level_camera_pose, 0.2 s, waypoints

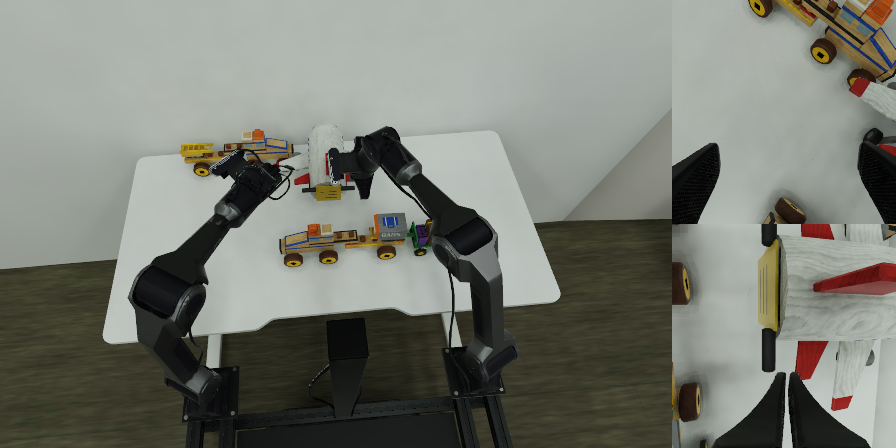R 40 816 604, -20 93 32, -8 -34 94, 2. L -213 790 548, -26 83 50, 74 -16 65, 93. Camera 1007, -1 87 50, 100 1 0
R510704401480593532492466594002 L447698387474583550574484565093

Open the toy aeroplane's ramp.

R509704401480593532492466594001 L446699386477584549573482566094
